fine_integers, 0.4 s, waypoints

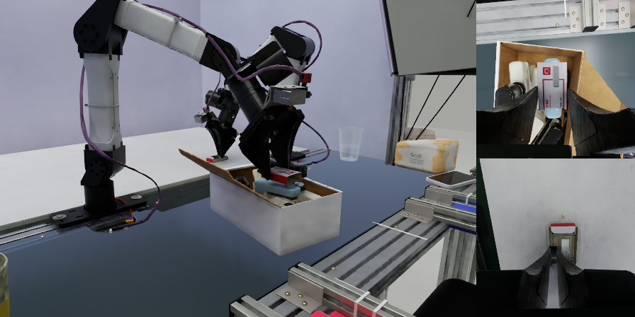R 169 -190 29, -1 54 -84, 100 -4 -3, 10. L -341 107 138, -71 7 -70, 8 100 1, 43. Camera -767 615 331, 70 -67 -25, -69 -72 0
16907,-19027,2917,-19372,-18488,-5311,1025,-34099,10688,13764,-958,-23420,-502,4283

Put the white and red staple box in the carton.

17126,-19041,2984,-19454,-18698,-5337,98,-33598,10454,13035,-499,-23746,-383,3214
